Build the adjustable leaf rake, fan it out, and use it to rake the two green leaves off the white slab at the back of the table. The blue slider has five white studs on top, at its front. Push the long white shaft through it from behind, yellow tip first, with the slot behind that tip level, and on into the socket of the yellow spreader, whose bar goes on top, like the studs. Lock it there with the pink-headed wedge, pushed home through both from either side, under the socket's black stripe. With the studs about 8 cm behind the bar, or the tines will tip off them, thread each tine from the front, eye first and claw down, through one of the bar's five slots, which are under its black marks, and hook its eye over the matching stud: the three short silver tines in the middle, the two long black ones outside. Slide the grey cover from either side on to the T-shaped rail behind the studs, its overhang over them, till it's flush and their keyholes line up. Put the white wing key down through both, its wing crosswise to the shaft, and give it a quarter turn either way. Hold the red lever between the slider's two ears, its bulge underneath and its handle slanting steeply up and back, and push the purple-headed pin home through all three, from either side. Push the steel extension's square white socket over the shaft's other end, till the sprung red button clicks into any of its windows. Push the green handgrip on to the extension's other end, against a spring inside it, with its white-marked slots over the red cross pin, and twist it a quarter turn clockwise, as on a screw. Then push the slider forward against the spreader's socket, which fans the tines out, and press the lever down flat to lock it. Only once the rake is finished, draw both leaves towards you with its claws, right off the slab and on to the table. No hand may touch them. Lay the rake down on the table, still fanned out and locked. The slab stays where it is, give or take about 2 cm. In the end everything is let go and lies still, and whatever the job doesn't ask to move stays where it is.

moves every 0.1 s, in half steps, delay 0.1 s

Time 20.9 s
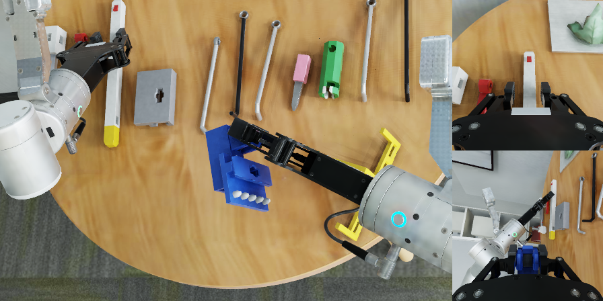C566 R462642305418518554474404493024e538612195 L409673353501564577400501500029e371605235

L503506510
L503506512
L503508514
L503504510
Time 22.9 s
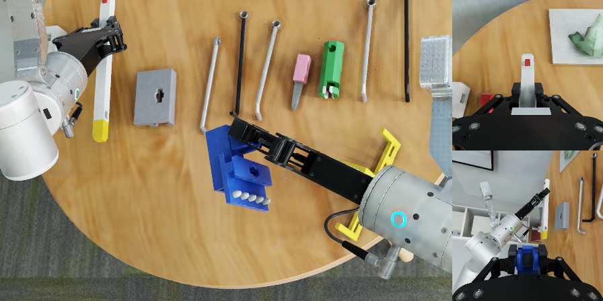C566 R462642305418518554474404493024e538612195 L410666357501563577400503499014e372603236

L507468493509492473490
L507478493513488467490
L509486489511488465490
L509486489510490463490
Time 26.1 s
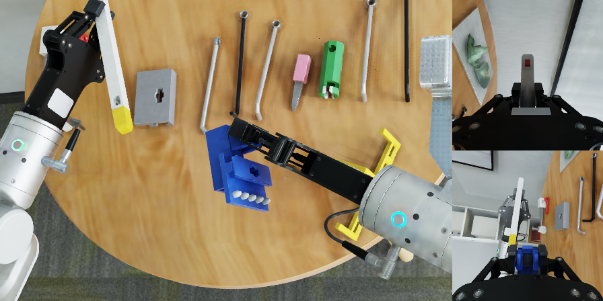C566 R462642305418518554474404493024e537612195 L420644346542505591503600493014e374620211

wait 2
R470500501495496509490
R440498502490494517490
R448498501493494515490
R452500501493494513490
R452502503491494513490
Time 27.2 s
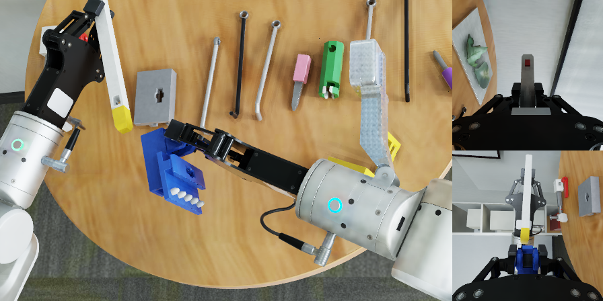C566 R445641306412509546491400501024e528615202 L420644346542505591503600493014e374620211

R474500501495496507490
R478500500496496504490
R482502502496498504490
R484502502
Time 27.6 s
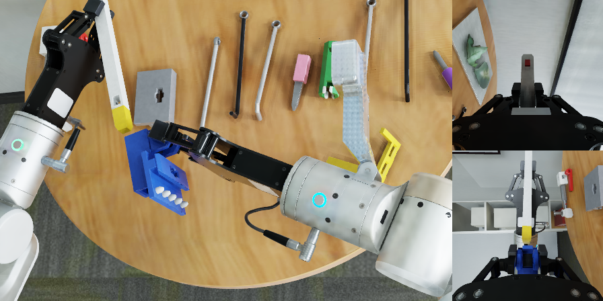C566 R441641306411507544494400504024e525615204 L420644346542505591503600493014e374620211

R484502500496498504490
R484500500496496504490
R488500499
R494500501
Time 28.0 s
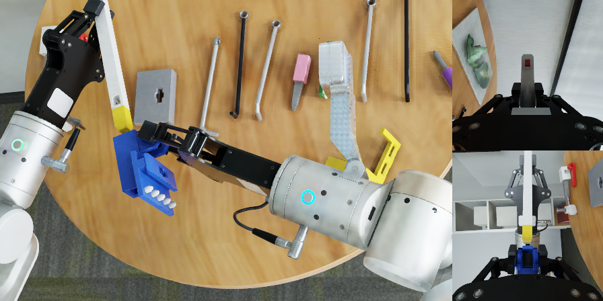C566 R438641306410506543497400506024e523615206 L420644346542505591503600493014e374620211

hold
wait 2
L502498496
L501498492
L503500488
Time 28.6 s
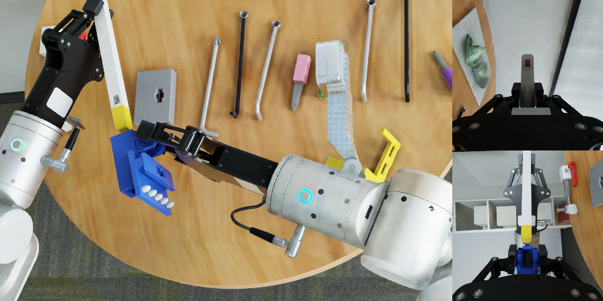C566 R438641306410506543497400506024e523615206 L421644346542504591504600494014e374620210

L503502486
L503502486
L502504484
L503502486
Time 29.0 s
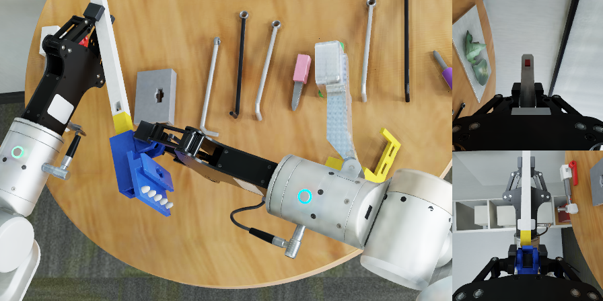C566 R437641306410505542497400506024e523615206 L421644344541504591503600494014e373621208

L503502486
L505500485
L503500488
L503500488
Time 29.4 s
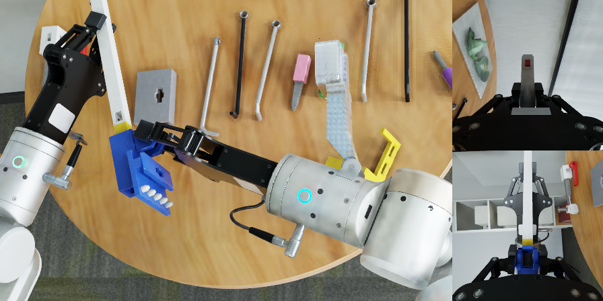C566 R437641306410505542497400506024e523615206 L422644341542505591503600493014e373622205

L505500485
L505500487
L505498487
L505498487
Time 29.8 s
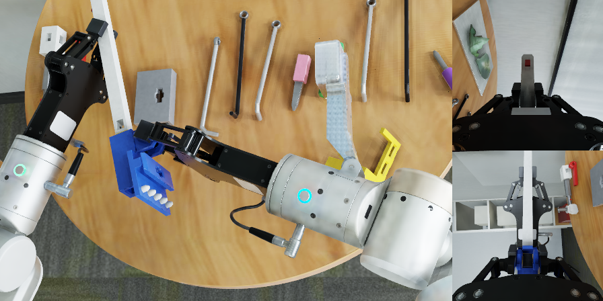C566 R437641306410505542497400506024e523615206 L422644339541505591503600493014e373622203

L505498489
L503500494
hold
hold
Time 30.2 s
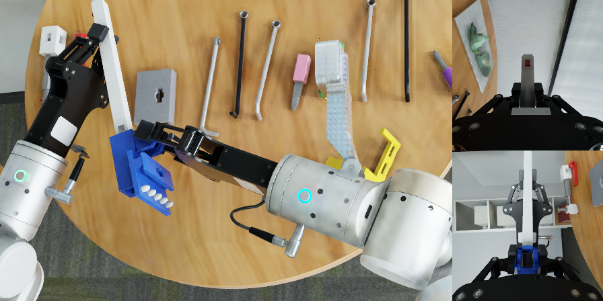C566 R437641306410505542497400506024e523615206 L423644338541505591503600493014e372623200

hold
L508498475
L513496452
L516496440
L516496440
L510498463
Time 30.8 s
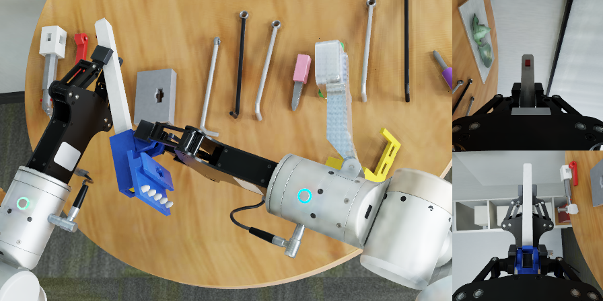C566 R437641306410505542497400506024e523615206 L425643328541505591503600493014e371624194

L509498469
L509498467
L510498463
L506498477
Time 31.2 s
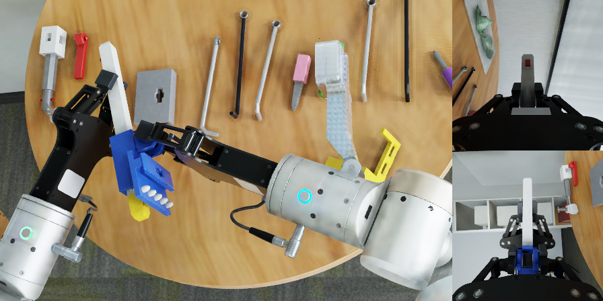C566 R437641306410505542497400506024e523615206 L427642321542505591503600493014e371624188

L504498483
L504498483
L504498481
L504498483
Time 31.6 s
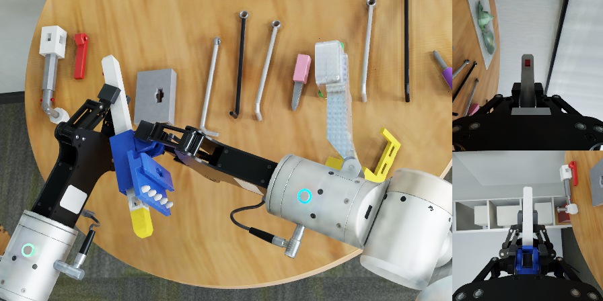C566 R437641306410505542497400506024e523615206 L428642318542505591503600493014e370624185

L505498485
L505498485
L505498485
L503498490
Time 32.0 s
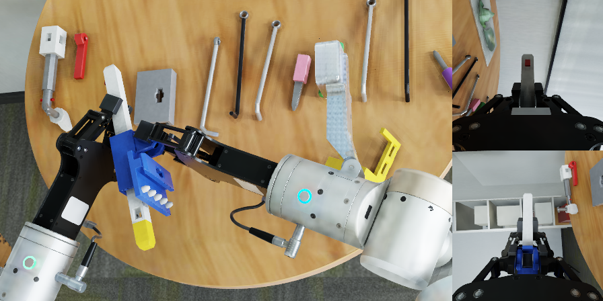C566 R437641306410505542497400506024e523615206 L428642315542505591503600493014e370624182

L502498496
hold
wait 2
L500500500502500498514
L500500498502500498512
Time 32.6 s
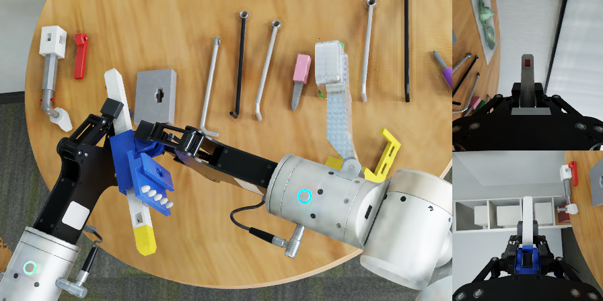C566 R437641306410505542497400506024e523615206 L429642314542504591504600494015e370624182

L500502498500500500510
L500504498
L485500471
L473494446
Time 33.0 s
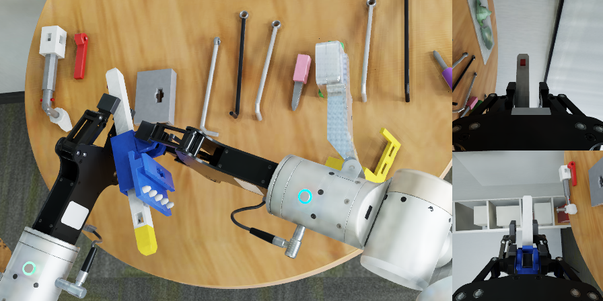C566 R438641306410506542497400506024e523615206 L428641313542503591504600494025e368623180

R502502502505494489490 L465492455499502514500
R506506503508486477490 L467488475501504528500
R511502507511482473490 L465486489501504534500
R511500509513480473490 L467488493504506536500
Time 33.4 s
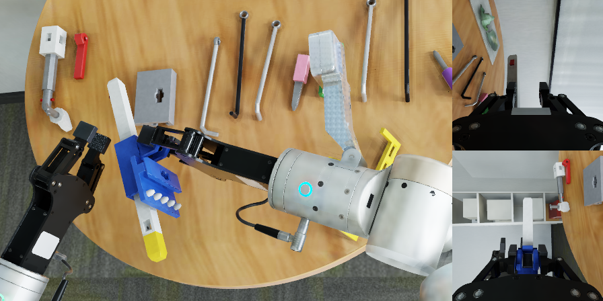C566 R438643306408516536484401501024e524612210 L422638306543510590488599495025e360620175

R509500509514476475490 L470488497504508536500
R509498509514476475490 L472490497502510536500
R509500511516476474490 L476490498504510536500
R505502508518476476490 L480492500506510536500
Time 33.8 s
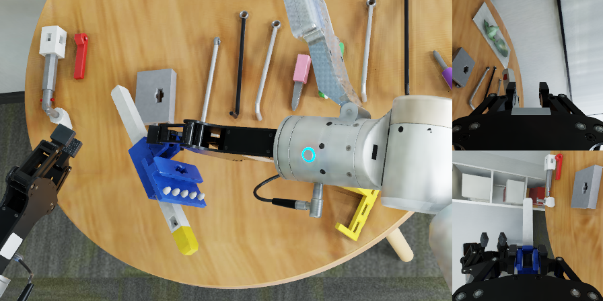C566 R440645307407530522466407487024e526604219 L417636305545519587463593499025e350616177

R503504508518476476490 L486496503504512536500
R501504506518476478490e495448549 L490498503504514536500
R501504506518476478490e493448547 L495498507506514536500
R503510506520476476490 L499502506504514536500
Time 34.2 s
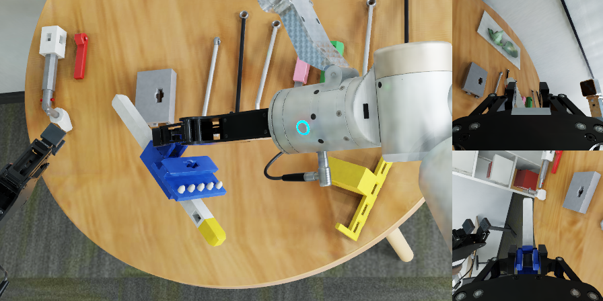C566 R441647307411543511455416469024e525596228 L415635306547528584441580507025e343612181

R496508504522476478490 L501502508503516534500
R496508504522476480490 L503502510505516534500
R494508503522474482490 L501504510505516534500
R494510505522474482490 L503506510505518534500
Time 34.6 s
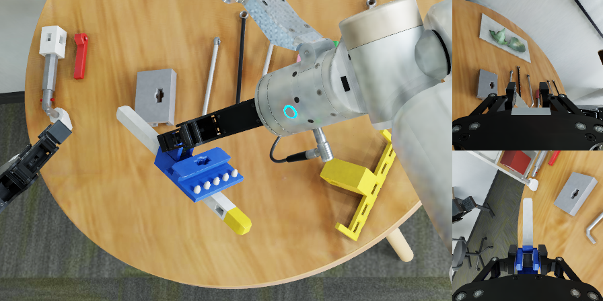C566 R441650308417555504451430449024e522589234 L416636307549537579425563517025e338609188

R494512503522476484490 L501504510505518534500
R494512503524476483490 L501506510505518532500
R492514499525476485490 L501506510505520532500
R490514499525476485490 L501506512505520532500
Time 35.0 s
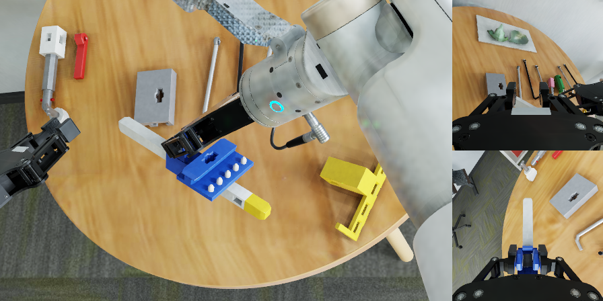C566 R441653308424564501454446430024e518585237 L417636308550546573416544531025e334605195

R492516499525476487490 L501504512505520530500
R490514499527476489490 L501504510505522530500
R488516497527476489490 L499504512507522529500
R487518495527474489490 L499504512507522529500
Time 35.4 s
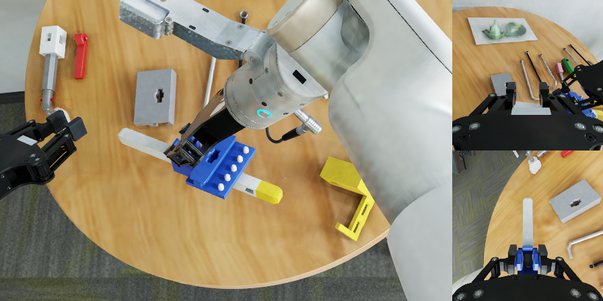C566 R440657308430571501463465414024e516583239 L418637310551553568415524546025e332601203

R485518495527474491490 L501506510505524528500
R486518497527476493490 L501504512505524528500
R487520495527476493490 L497502510504514516500
R487522495527476493490 L497500506502504504500
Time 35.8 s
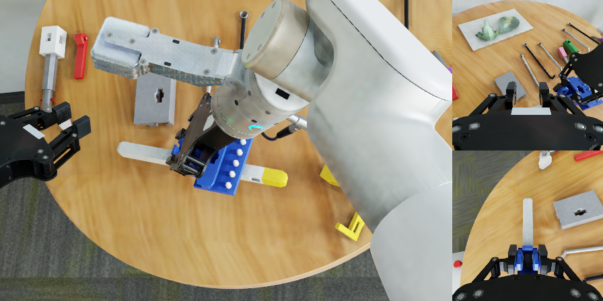C566 R438661308433575504478485404024e516583239 L419637311552559562420508560025e331597209

R489514495516486496490 L494504503
R491512495512490497490 L494504501
R492512497514488497490 L496506500
R491514495514488497490 L496504500
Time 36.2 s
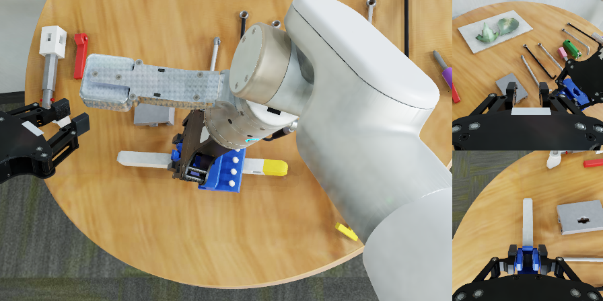C566 R436664308435576507487498401024e515584239 L418637311552559562420508560025e331597209

R496514496508492497490 L496504502
R495514494 L496504502
R498516498 L496504502
R498512498
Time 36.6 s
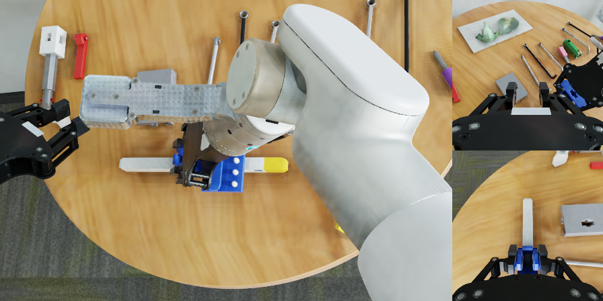C566 R436667308436576507490501400024e515584239 L418637311552559562420508560025e331597209

R498506498 L498502500
L498502500
R498500498
R498500496
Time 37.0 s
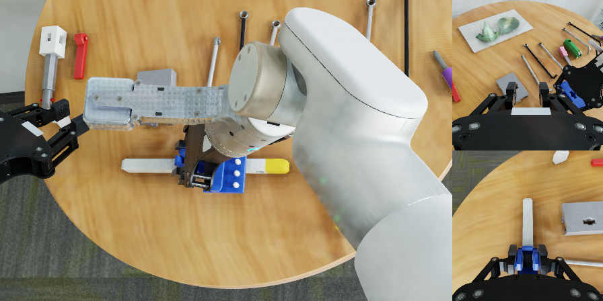C566 R436668308436576507490501400024e514585239 L418638312552559562420508560025e331597209

R498500496
hold
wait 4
R500500502500500500514
R500500502500500500512
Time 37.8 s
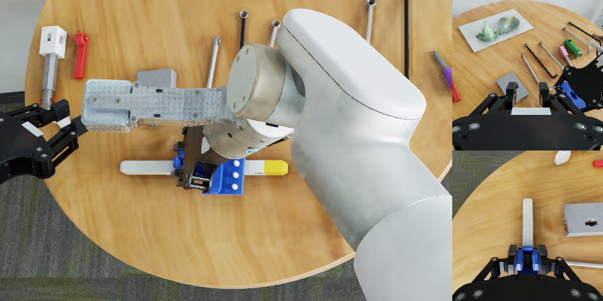C566 R436668307436576507490501400024e514585239 L418638311552559562420508560025e331597209

R500500500500500500510
hold
R518470496 L537478488488500501500
R542442496 L572456475478500500500
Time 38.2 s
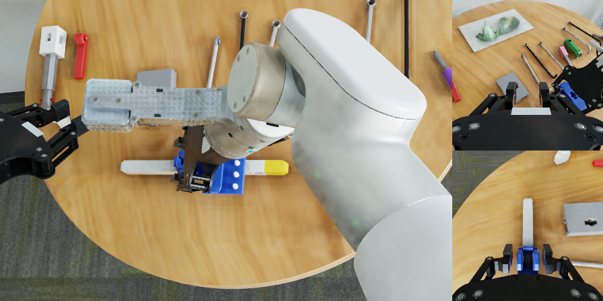C566 R437667306436577506491501400034e517584238 L419639310550563559419509558025e333598211

R563444504502510500500 L588444475484502498494
R571464503502518498500 L572464481488502499494
R574480497502520498500 L566478481486502497495
R542484500502510500500 L541482490492502497500
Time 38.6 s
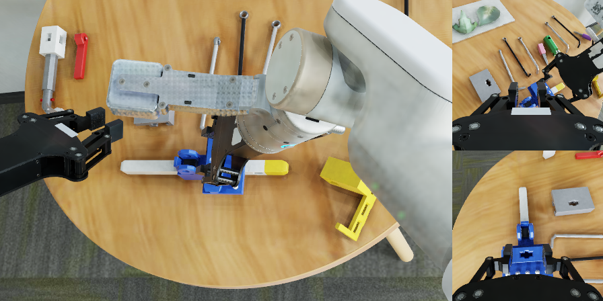C566 R450659307438577514481502402034e530580234 L434632305551570550420517557020e342603218

R544488500500512500500 L539496490492500499500e519496528
R556486498500516498500 L547512485486500501500e525496534
R576484500502522498500 L564516478484502502500
R548488499502514500500 L543510486490502501500
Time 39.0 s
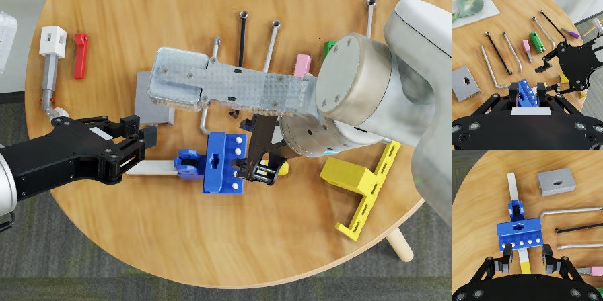C566 R461656307441578521470503405034e540578229 L443633302550574544419522555019e349604223

R548490497502514500500 L545512485490502499500e521494526
R560488498502518500500 L551522483486500501500e525490534
R576486498500522498500 L562526478484502502500
R550490499500514498500 L545516485490502501500
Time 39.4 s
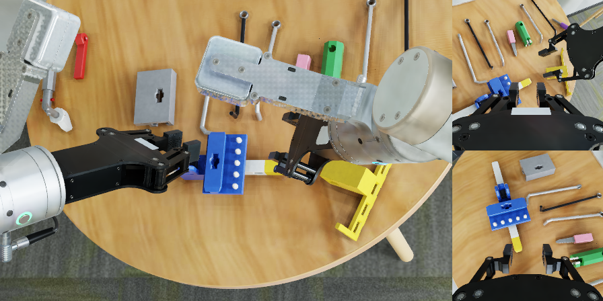C566 R473654306445578528459504409034e548577222 L453637299550578537420527553019e356605228

R548488499502514500500e527504467 L541518488490500501500
R560488498502518502500e534504458 L547526483488500501500e527488527
R576488498502522502500 L558532476486502501500e529486531
R550492497502514500500 L533522489492500503500
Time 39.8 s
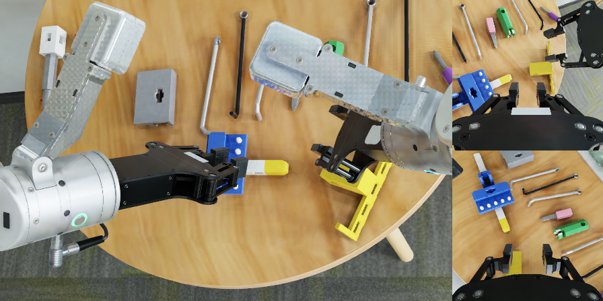C566 R485652306448578536448505415034e554576215 L461643295550581531419530551019e363605231

R550490497502514500500 L537526488492500501500
R560486498502518502500 L541536486488500501500
R578486500502522500500 L548544481486500501500e538494518
R550492499502514500500 L531528489492500501500e520488518
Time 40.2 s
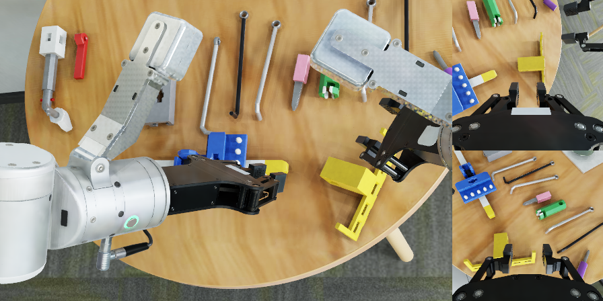C566 R497649306453577543438506421034e559575209 L469649292549584524419534547019e369605234

R518496498 L529534491494502503500
L539546486490500501500
L542552482488500501500
L525534489494500501500
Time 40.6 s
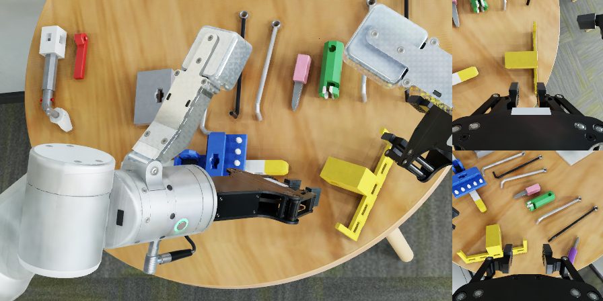C566 R499649306454577544437507423034e560574206 L476658290548585519418536545019e374605236

L519528492496500500500
L519528492494500501500
L523528490494502501500
L518520494e515492509
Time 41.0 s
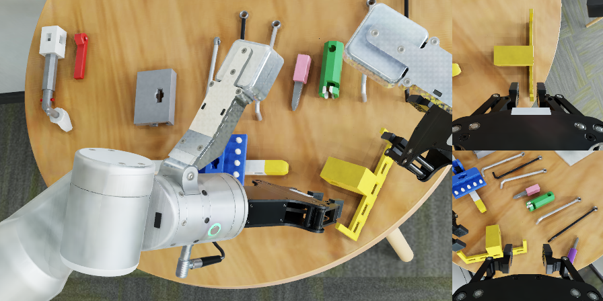C566 R499649306454577544437507423034e560574206 L479664289548586516418537544019e378605236

L514514495498500500500e511492509
L512512495
L512510495496500500500
L512510497
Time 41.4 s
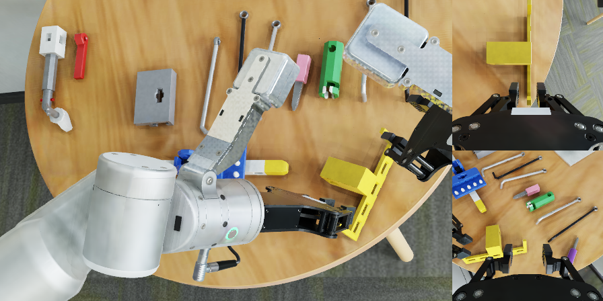C566 R499649306454577544437507423034e560574206 L481667288547587515418537543019e381605236

L512510497
L512508497
L508504497
L506500497
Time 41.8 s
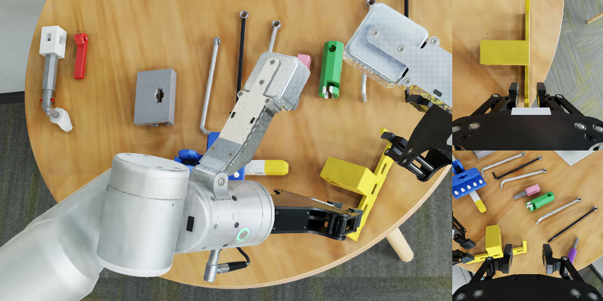C566 R499649306454577544437507423034e560574206 L482669288547587514418538543019e382605237

L504498500
L504498500
L504498498
L504496498
L504496498
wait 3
L508510501498502500500
L510518503
L508520503
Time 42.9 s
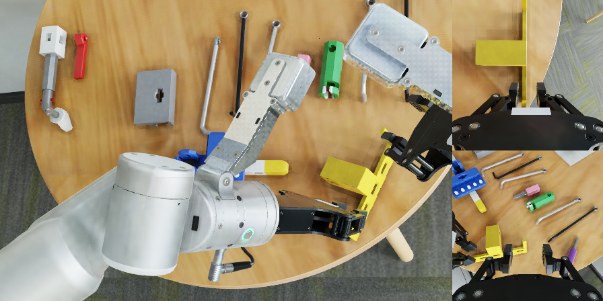C566 R499649306454577544437507423034e560574206 L484670288548587513418538543019e384604237

L506514503
L508512503500500500495
L508512503500500500495
L508512503
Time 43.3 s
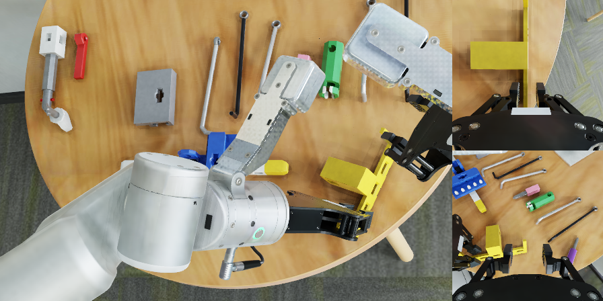C566 R499649306454577544437507423034e560574206 L485673288547587513418538543015e386604237

L506508503
L504506502
L504506502e501490510
L502504502500500500485e499490510
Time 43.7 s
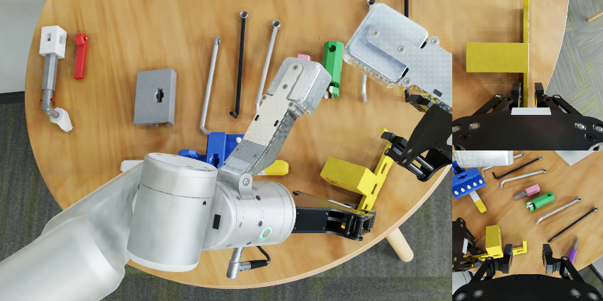C566 R499649306454577544437507423034e560574206 L486675288548587513418539543015e387604237

L498500504502500502485
L498500502500500500493
hold
hold
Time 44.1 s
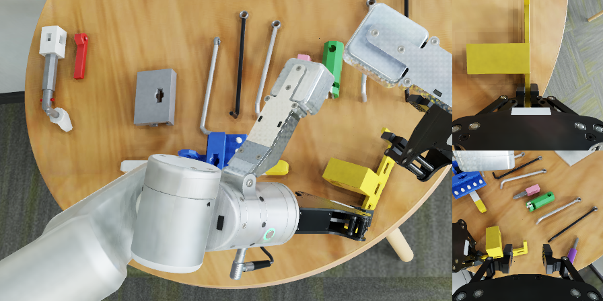C566 R499649306454577544437507423034e560574206 L486675288547587513418538543005e387603238

hold
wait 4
R483498492507492509500 L494470501
R464494481516484517500 L490440501502502500496
R474502478511488513500 L497446506
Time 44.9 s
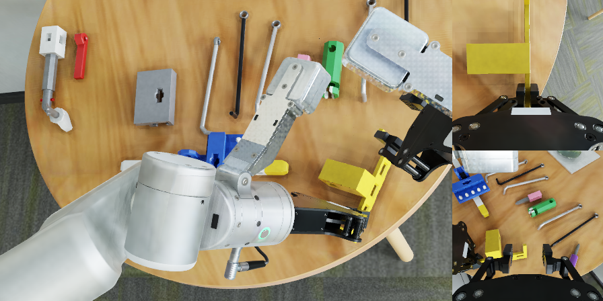C566 R495648305447571546440508420034e561575205 L485670288547587513418538543005e384602239

R476502480509490511500 L475466507506508495496
R470496483513488513500 L442478506507514493496
R466498479514486515500 L429480511510516495496
R470500479513488513500 L432482507510516495496
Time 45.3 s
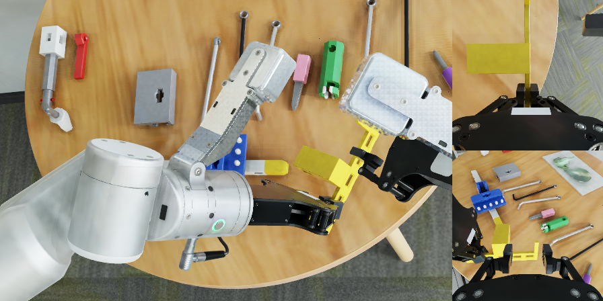C566 R489647302437561548446510416034e562577202 L476665289551585512424539551005e373600239

R472502481513488513500 L434482505509518493496
R470500481513488513500 L426486507510518495496
R481504488507492509500 L452490505508510497496
R477502486507490509500 L452488505508510495496
